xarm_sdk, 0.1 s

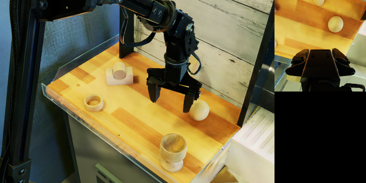R 335 37 85, 1 1 -100, 33 -95 -1, 56. Camera -54 -248 547, 53 51 -68, 69 -72 0
arm.set_servo_cartesian([335.5, 37.3, 85.2, -179.6, -0.8, 19.1])
arm.set_gripper_position(850)

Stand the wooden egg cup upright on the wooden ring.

arm.set_servo_cartesian([309.4, 15.0, 87.3, -179.5, -0.3, 19.1])
